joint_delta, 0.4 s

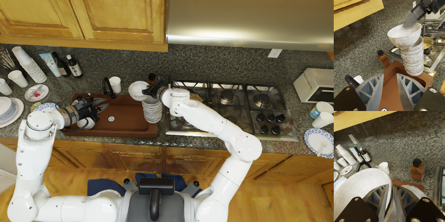R joints 28 -57 5 -94 153 27 -51, 563 65 391, 71 49 -50, 39 -87 -31, 4. L joints -29 1 -13 -104 -56 49 -58, 458 270 387, 71 -55 -44, -69 -66 -30, 23. Camera -81 -24 1113, 56 -1 -83, 2 -100 2

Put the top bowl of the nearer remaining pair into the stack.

R486566498512480562547496 L548602581388445514726503
